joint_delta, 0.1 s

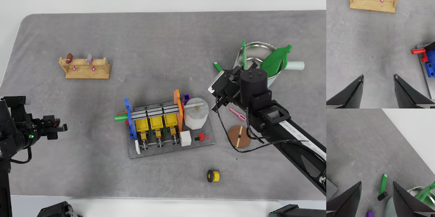R joints 20 82 53 -1 -3 -37, 415 -146 180, 78 31 -54, 59 -63 50, 36. L joints 19 54 58 -57 19 10, 251 332 214, 59 -9 -80, 2 -99 12, 33. Camera -1 2 866, 41 4 -91, 2 -100 -3

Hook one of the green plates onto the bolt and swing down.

R489530464638565565501 L500500500500500500501
